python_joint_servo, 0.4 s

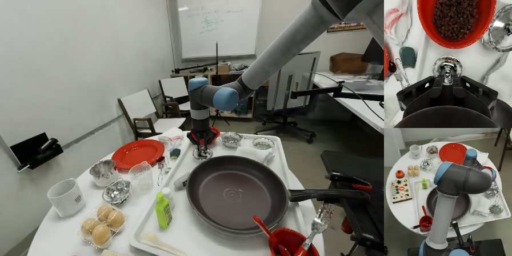R joints -210 -49 94 -135 -90 42, 638 -209 63, 0 -1 -100, -95 -32 0, 14. Camera 443 386 473, 33 -83 -44, -94 -33 -8
arm.servo_j([-3.657, -0.854, 1.636, -2.355, -1.574, 0.726])
arm.gripper.move(0.014)

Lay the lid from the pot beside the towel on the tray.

arm.servo_j([-3.644, -0.832, 1.621, -2.360, -1.573, 0.742])
arm.gripper.move(0.000)
